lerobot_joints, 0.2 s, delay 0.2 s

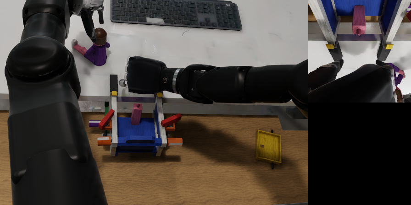R joints -85 -6 120 39 -25 8 -14, 538 128 50, 51 3 -86, -6 100 0, 62, tips -22 77 170, -24 153 176, -27 102 120, -46 104 116, -64 103 111. L joints -79 24 -68 77 4 -17 -27, 645 237 110, -4 -24 -97, 99 -15 0, 59, tips -6 79 167, -6 153 177, 7 99 121, 26 105 118, 44 109 116. Camera 8 192 713, 57 -13 -81, -2 -99 14
{"right_j1.pos": -84.8, "right_j2.pos": -6.2, "right_j3.pos": 120.4, "right_j4.pos": 38.7, "right_j5.pos": -24.9, "right_j6.pos": 8.1, "right_j7.pos": -14.1, "right_grip.pos": 65, "right_thumb_x.pos": -22.0, "right_thumb_y.pos": 77.1, "right_thumb_z.pos": 169.7, "right_index_x.pos": -23.8, "right_index_y.pos": 153.1, "right_index_z.pos": 176.0, "right_middle_x.pos": -27.0, "right_middle_y.pos": 101.9, "right_middle_z.pos": 120.4, "right_ring_x.pos": -45.6, "right_ring_y.pos": 104.1, "right_ring_z.pos": 115.9, "right_little_x.pos": -63.9, "right_little_y.pos": 102.5, "right_little_z.pos": 111.1, "left_j1.pos": -79.4, "left_j2.pos": 23.9, "left_j3.pos": -68.1, "left_j4.pos": 76.7, "left_j5.pos": 4.0, "left_j6.pos": -16.8, "left_j7.pos": -27.4, "left_grip.pos": 64, "left_thumb_x.pos": -6.4, "left_thumb_y.pos": 79.1, "left_thumb_z.pos": 166.6, "left_index_x.pos": -6.1, "left_index_y.pos": 153.5, "left_index_z.pos": 176.7, "left_middle_x.pos": 6.6, "left_middle_y.pos": 99.2, "left_middle_z.pos": 121.4, "left_ring_x.pos": 25.7, "left_ring_y.pos": 105.5, "left_ring_z.pos": 118.1, "left_little_x.pos": 44.3, "left_little_y.pos": 108.6, "left_little_z.pos": 115.6}

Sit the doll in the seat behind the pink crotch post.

{"right_j1.pos": -84.8, "right_j2.pos": -6.2, "right_j3.pos": 120.4, "right_j4.pos": 38.7, "right_j5.pos": -24.9, "right_j6.pos": 8.1, "right_j7.pos": -14.1, "right_grip.pos": 63, "right_thumb_x.pos": -22.0, "right_thumb_y.pos": 76.5, "right_thumb_z.pos": 169.8, "right_index_x.pos": -23.8, "right_index_y.pos": 153.7, "right_index_z.pos": 176.0, "right_middle_x.pos": -27.0, "right_middle_y.pos": 101.9, "right_middle_z.pos": 120.4, "right_ring_x.pos": -45.6, "right_ring_y.pos": 104.1, "right_ring_z.pos": 115.9, "right_little_x.pos": -63.9, "right_little_y.pos": 102.5, "right_little_z.pos": 111.1, "left_j1.pos": -78.7, "left_j2.pos": 22.0, "left_j3.pos": -68.6, "left_j4.pos": 80.6, "left_j5.pos": 3.6, "left_j6.pos": -18.8, "left_j7.pos": -26.0, "left_grip.pos": 62, "left_thumb_x.pos": -6.4, "left_thumb_y.pos": 79.1, "left_thumb_z.pos": 166.6, "left_index_x.pos": -6.1, "left_index_y.pos": 153.5, "left_index_z.pos": 176.7, "left_middle_x.pos": 6.6, "left_middle_y.pos": 99.2, "left_middle_z.pos": 121.5, "left_ring_x.pos": 25.7, "left_ring_y.pos": 105.5, "left_ring_z.pos": 118.1, "left_little_x.pos": 44.3, "left_little_y.pos": 108.6, "left_little_z.pos": 115.7}
